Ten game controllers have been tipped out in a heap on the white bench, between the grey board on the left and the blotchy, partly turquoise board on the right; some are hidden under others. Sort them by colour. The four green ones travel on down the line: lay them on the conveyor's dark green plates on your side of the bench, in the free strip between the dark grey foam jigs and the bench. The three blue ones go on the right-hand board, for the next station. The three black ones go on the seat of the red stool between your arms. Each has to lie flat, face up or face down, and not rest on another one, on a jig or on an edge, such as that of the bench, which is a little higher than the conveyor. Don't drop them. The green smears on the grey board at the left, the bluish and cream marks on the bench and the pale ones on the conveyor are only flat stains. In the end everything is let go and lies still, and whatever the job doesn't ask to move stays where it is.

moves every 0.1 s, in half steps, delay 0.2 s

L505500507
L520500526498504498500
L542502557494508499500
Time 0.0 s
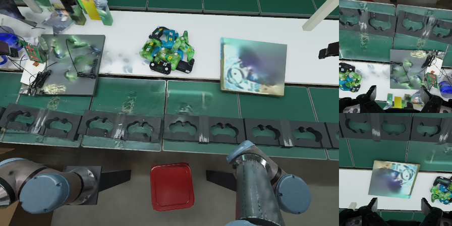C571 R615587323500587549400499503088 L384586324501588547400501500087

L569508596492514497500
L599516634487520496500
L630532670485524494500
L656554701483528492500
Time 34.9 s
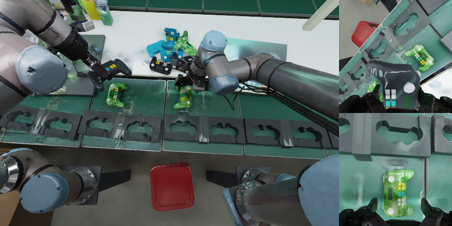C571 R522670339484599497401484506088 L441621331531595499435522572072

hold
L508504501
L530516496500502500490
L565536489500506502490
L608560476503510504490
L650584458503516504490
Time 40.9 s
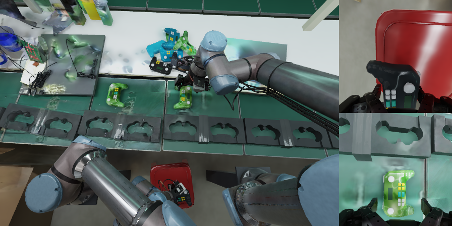C571 R522671339484599497401484506088 L512752205534593490486515598072

R494480592504464501500
R491476616504454501500
R492472638504446503500
R495470656506438503500
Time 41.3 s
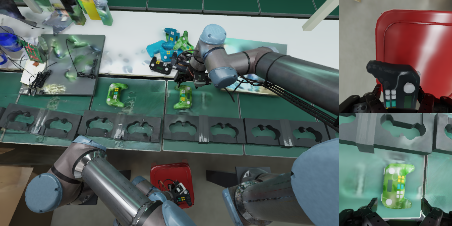C571 R522669346484599497401484497088 L512752205534593490486515598072

R496470668507430505500
R501472675507426505500
R504474679507422507500
R508478681507418507500
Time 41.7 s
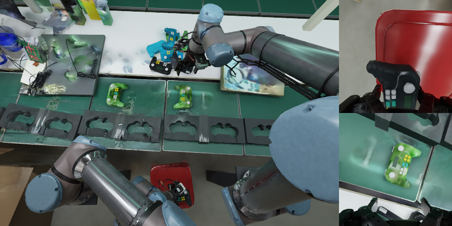C571 R521666363484599495405483472088 L512752205534593490486515598072

R513482676507418509500
R516486669509418509500
R521490659509420509500
R523494646509424509500
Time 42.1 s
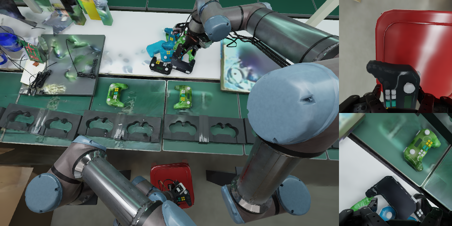C571 R522663385483598492421482442088 L512752205534593490486515598072

R526496634507428509500
R526500618507434509500
R525502600505440507500
R523504582505448507500
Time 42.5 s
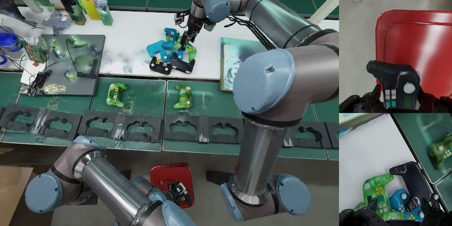C571 R524662403482598490444482419088 L512752205534593490486515598072

R519504564505458505500
R514502547503470506500
R510502529503482504500
R506502517502490502500
